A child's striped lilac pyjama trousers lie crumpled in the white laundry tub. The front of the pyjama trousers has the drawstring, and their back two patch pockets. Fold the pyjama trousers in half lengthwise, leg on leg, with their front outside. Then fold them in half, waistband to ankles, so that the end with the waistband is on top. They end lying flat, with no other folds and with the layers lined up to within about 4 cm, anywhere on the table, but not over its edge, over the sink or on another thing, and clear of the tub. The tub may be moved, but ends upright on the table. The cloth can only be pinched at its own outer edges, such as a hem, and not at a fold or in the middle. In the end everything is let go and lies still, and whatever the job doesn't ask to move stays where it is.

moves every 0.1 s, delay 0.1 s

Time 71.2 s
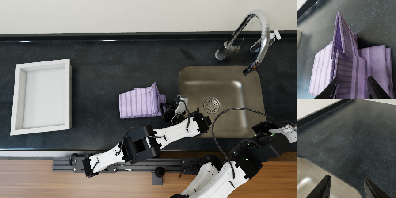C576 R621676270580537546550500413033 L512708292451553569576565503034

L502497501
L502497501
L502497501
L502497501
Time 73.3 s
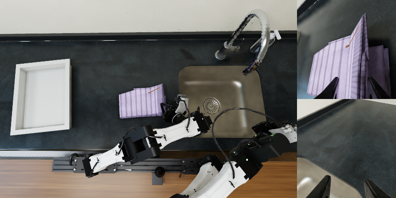C576 R621676270580537546550500413033 L513708292452554569576565503034

hold
hold
hold
hold
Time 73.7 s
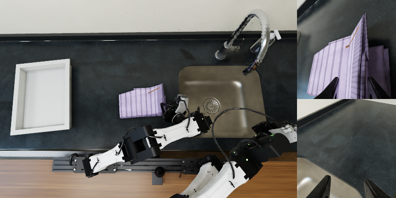C576 R621676270580537546550500413033 L513708292452553569576565503034

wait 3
L500499500500500500534
L500499500500500500534
L500499500500500500515
hold
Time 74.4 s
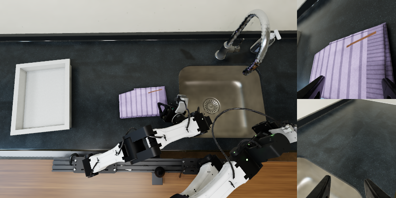C576 R621676270580537546550500413033 L513708292451553569576565503068

hold
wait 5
L498480500500499491500
L495459499501498483500
L483456498501499481500
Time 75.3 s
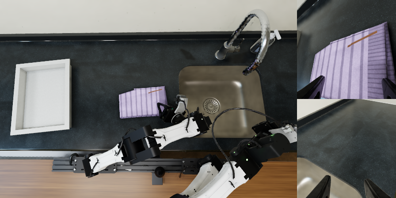C576 R621676270580537546550500413033 L512705292454555569579561504068

L473462497501500483500
L462478497499501489500
L458491496498502493500
L457494495497503494500
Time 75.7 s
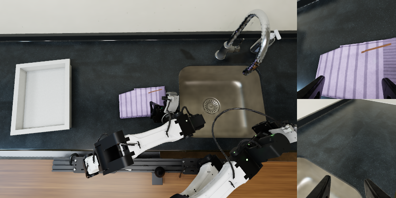C576 R621676270580537546550500413033 L501694291465560572589544507068

L458492495498503494500
L470493497498502496500
L470494498498503496500
L468496497498503494500
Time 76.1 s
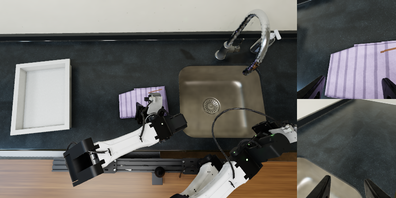C576 R621676270580537546550500413033 L489691290471562573593537506068

L460493496498503494500
L471493497498503495500
L471495497498504496500
L469498497498504495500
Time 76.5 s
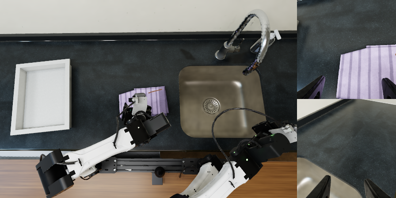C576 R621676270580537546550500413033 L477687289477563574596528506068

L462496496498504494500
L473496497498504495500
L474497496498505496500
L471499496498506495500
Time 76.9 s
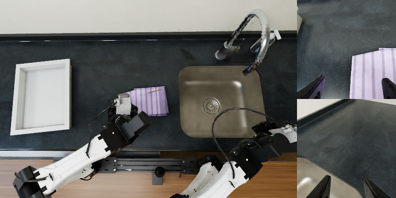C576 R621676270580537546550500413033 L465684288482563575598520507068

L464497495498506494500
L476497497498506496500
L478498497497508496500
L475500497497508495500
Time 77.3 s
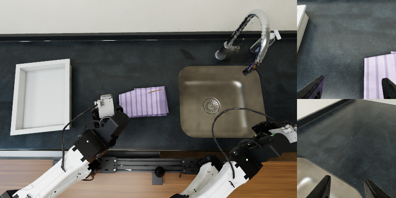C576 R621676270580537546550500413033 L453682286486563576599512508068

L471498496498508494500
L483498497498510495500
L489501498497511496500
L492501499497511496500
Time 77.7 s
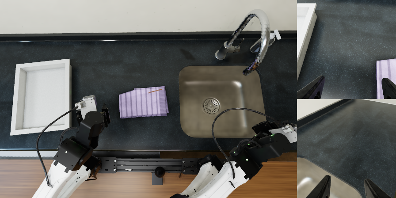C576 R621676270580537546550500413033 L440679285490563577599504509068

L493501499498510496500
L497501499499511496500
L499502500499511497500
L501502501499510497500
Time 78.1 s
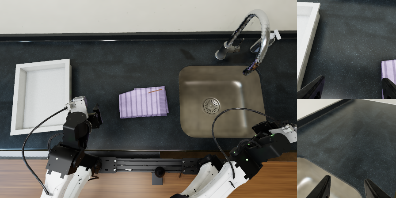C576 R621676270580537546550500413033 L434678284493563577600500508068

L503501501499510497500
L503500501499509497500
L503500501500508497500
L502499502500508498500
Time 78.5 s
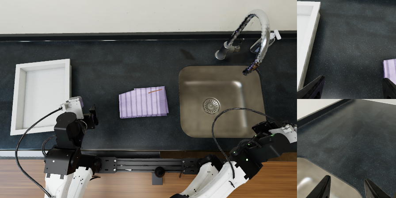C576 R621676270580537546550500413033 L431678284496564577600498507068

L503499502500507498500
L506499502500507499500
L508499502500507499500
L507499502500506499500
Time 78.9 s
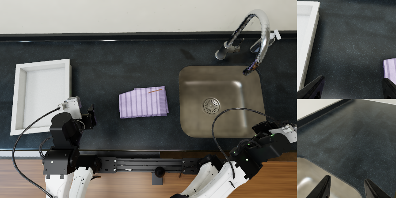C576 R621676270580537546550500413033 L431678284498564577600497505068

L506499502500505499500
L505499502500504499500
L504499502500504499500
L502499502
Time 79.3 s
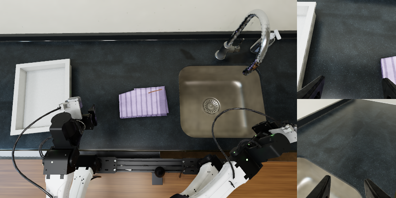C576 R621676270580537546550500413033 L432678284501564577600497501068

L502499502
L501499501
L500498501
L500497501
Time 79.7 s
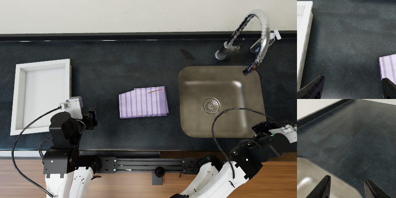C576 R621676270580537546550500413033 L432678284503564577600496499068

L499497501
L499497501
L499497501
L499497501
L499497501
L499497501
L500498501
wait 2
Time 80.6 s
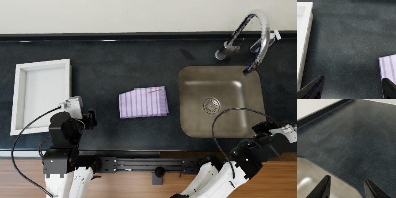C576 R621676270580537546550500413033 L432678284503564577600496500068

hold
hold
hold
hold
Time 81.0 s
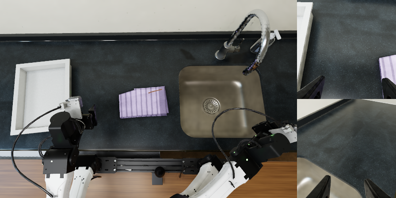C576 R621676270580537546550500413033 L432678284503564577600496500068

hold
hold
hold
hold
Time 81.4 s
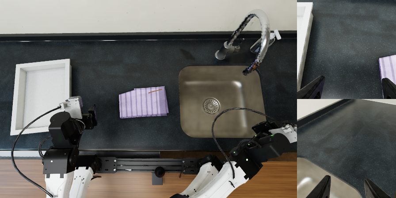C576 R621676270580537546550500413033 L432678284503564577600496500068

done
